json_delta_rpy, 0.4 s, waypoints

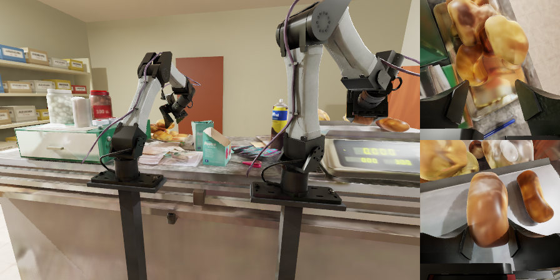R 300 -510 165, 89 -29 -35, -29 -96 5, 53. L 531 297 96, 37 70 -61, 92 -34 17, 87. Camera -476 -106 243, 96 18 -22, 18 -98 0

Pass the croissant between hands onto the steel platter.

{"right": {"position": {"x": -1.2, "y": -13.3, "z": 13.5}, "rotation": {"roll": -5.3, "pitch": -2.9, "yaw": -2.2}, "grip": 0.55}, "left": {"position": {"x": -16.5, "y": 9.4, "z": -8.6}, "rotation": {"roll": 3.8, "pitch": 2.0, "yaw": 6.1}}}
